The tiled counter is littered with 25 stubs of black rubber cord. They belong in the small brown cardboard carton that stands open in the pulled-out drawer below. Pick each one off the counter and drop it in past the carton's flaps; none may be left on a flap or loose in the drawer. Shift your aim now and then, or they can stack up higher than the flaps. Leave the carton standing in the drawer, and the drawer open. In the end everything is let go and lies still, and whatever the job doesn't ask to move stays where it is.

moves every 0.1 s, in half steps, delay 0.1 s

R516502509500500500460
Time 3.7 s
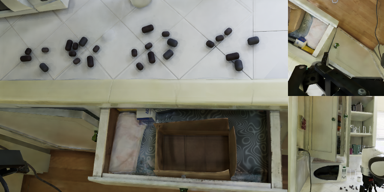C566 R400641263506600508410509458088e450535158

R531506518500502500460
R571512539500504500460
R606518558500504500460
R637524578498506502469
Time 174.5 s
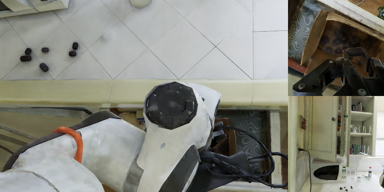C566 R479696280498600498406497467027e449540216

R514508526505498497490
R512500524505498497490
R511498522505498497490
R509498521505498497490
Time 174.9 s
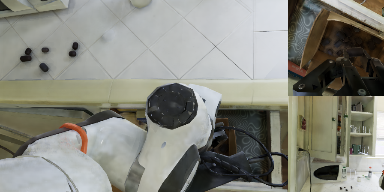C566 R480698280499600498406498467027e449542219

R506500517
R505502511
R503504505
R502504502
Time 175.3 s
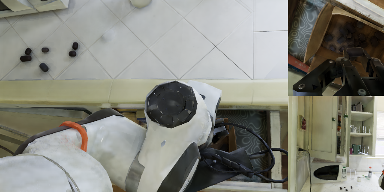C566 R480697283500600500406500467027e450542220

hold
hold
hold
hold
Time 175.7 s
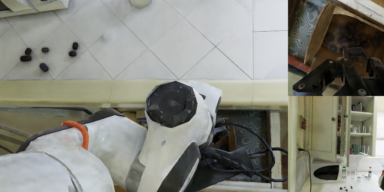C566 R481698283500600500406500466027e450542220

hold
R500498500500500500514
R500498500500500500507
R500478500500500500507
R500458498
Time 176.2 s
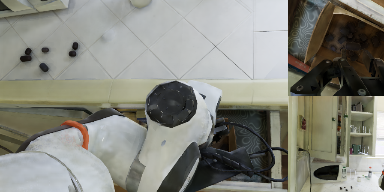C566 R481698283500600500406500466034e450542220

R496408501500502500500
R490364502502506502500
R468328522505514503500
R447308537509520504500
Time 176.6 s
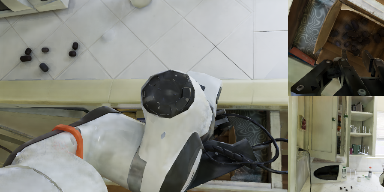C566 R482689286502600501406503465033e450539213

R421332567512524506500
R404364592513526505500
R389418614513528503500
R381462628511530502500
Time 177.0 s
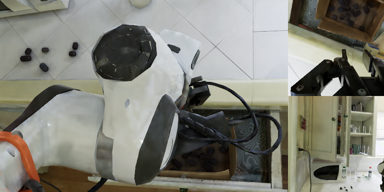C566 R473664299501599511403503475033e449534198

R369492628511532502500
R364508632511532504500
R355514628513532505500
R348514623515532505500
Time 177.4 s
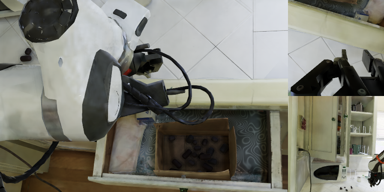C566 R453659317502598519401504487033e445535204

R341514614513532505500
R338512607513530505500
R352516595511526504500
R368522588511522502500
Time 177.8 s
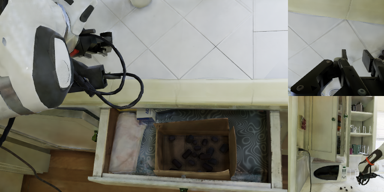C566 R429660332501597526400501500033e438540214

R402536574508518500500
R427546566506514499500
R458554551503512497500
R477556542502508498500
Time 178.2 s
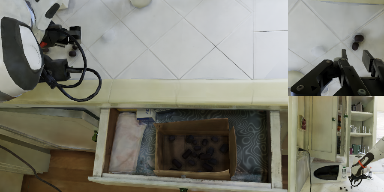C566 R413664342501595530400499506033e431545223

R490548529502506498500
R496542517
R498532509
R499524504
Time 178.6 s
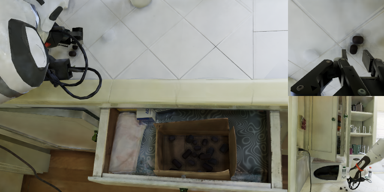C566 R411671345502595530400500507033e428549228

R499514504
R499506504
R498502502
R497500503
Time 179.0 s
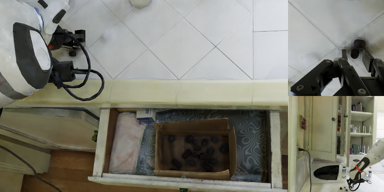C566 R412674345502595530400500507033e428550230

hold
hold
hold
hold
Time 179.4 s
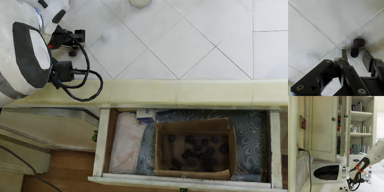C566 R411674346502595530400500509033e428550230

hold
hold
hold
hold
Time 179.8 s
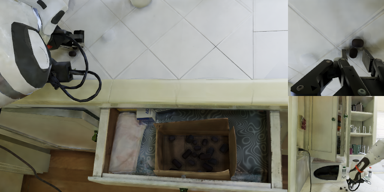C566 R411674346503595530400500509033e428551230

hold
R504500499
hold
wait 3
R500500498500500500467
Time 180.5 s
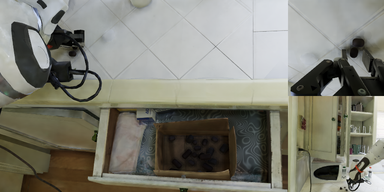C566 R411674346503595531400500509033e427551230

R502500498500500500467
R502500500500500500471
R502500500500500500481
R501486496500500500488
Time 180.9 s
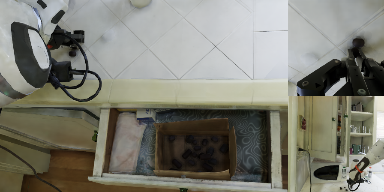C566 R411674346503595531400500509013e427551230

R499472494500500500488
R509444477498500500488
R520418461
R563416432492500502490
R602424409490500502490
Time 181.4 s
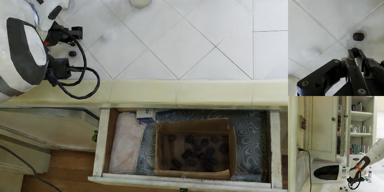C566 R413669346503595531400500510013e429548227

R639448388484498502490
R659470380482496504490
R659484369481496504490
R649490363479496507490
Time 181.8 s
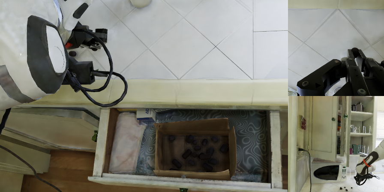C566 R433662335505597525401502512013e437541218

R630492351479496507490
R616492344479494509490
R600498336479494509490
R590504328480494511490
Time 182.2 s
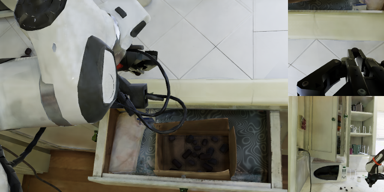C566 R457663317505599515401504512013e444537208

R575536333482494510490
R565566344483494508490
R545608375485494507490
R530638409489494505490
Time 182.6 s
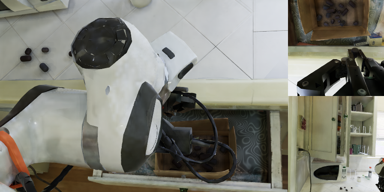C566 R470670295502600504401502512013e448535201

R515646447493494506490
R509646475497496503490
R507620494
R505594503
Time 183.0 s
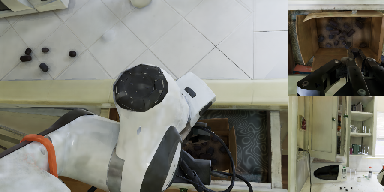C566 R473689285500600499401500511013e448538211

R504554507
R505524511
R505504513
R503496512505498503490
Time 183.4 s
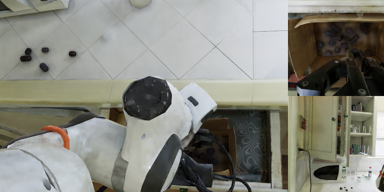C566 R473698284501600498401502511013e446542220

R502496508
R501498504
hold
hold
